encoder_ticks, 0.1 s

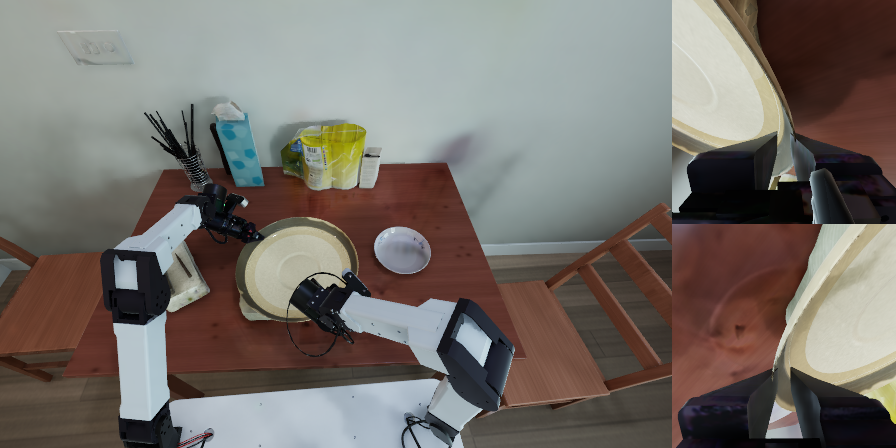R joints 51 96 60 -39 36 98, 279 -92 93, 59 -16 -79, 65 67 36, 10. L joints -9 130 110 -49 34 21, 493 139 91, 20 -59 -78, 61 70 -36, 11. Camera -71 -67 831, 63 -3 -77, -5 -100 0
2631,3138,2730,1609,2455,3164,10,1943,3530,3299,1485,2436,2291,11

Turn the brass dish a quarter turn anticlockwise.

2606,3106,2715,1628,2442,3085,0,1945,3483,3242,1524,2411,2254,0
